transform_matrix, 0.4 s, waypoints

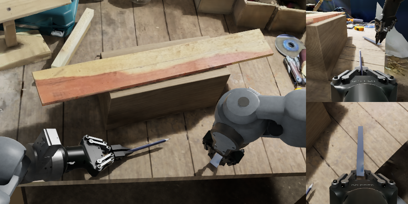R 437 -157 20, 20 -20 -96, -68 -73 1, 21. L 466 54 19, 28 -90 -34, -96 -30 -1, 6. Camera -1 201 856, 58 -21 -79, -12 -98 17
right matrix: 0.703 -0.682 0.203 0.437 -0.653 -0.731 -0.199 -0.157 0.284 0.008 -0.959 0.020; gripper: 0.021
left matrix: 0.094 -0.955 0.280 0.466 -0.325 -0.295 -0.898 0.054 0.941 -0.007 -0.338 0.019; gripper: 0.006

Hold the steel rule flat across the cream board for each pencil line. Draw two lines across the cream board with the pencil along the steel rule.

right matrix: 0.700 -0.683 0.207 0.439 -0.654 -0.730 -0.197 -0.156 0.286 0.003 -0.958 0.015; gripper: 0.000
left matrix: 0.101 -0.955 0.278 0.465 -0.323 -0.296 -0.899 0.053 0.941 0.001 -0.339 0.010; gripper: 0.000
